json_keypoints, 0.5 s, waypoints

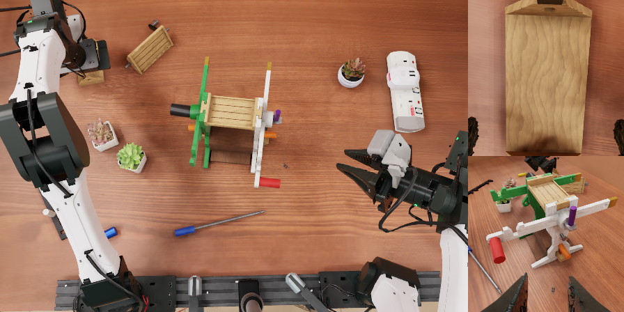R 212 -172 237, 50 76 -41, 84 -54 1, 26. L 530 375 37, 29 4 -96, 17 -99 1, 89. Camera 27 19 880, 30 0 -95, -3 -100 -1
{"right": {"points": [152.7, -263.8, 286.1, 193.0, -159.6, 236.5, 231.9, -184.9, 236.8]}, "left": {"points": [495.3, 369.3, 152.1, 539.4, 320.8, 37.7, 520.9, 428.3, 37.1]}}

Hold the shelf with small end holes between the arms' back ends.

{"right": {"points": [153.0, -263.7, 286.9, 193.0, -159.8, 236.6, 231.9, -185.0, 236.8]}, "left": {"points": [495.9, 369.5, 132.3, 535.5, 320.1, 16.6, 516.8, 428.0, 16.0]}}
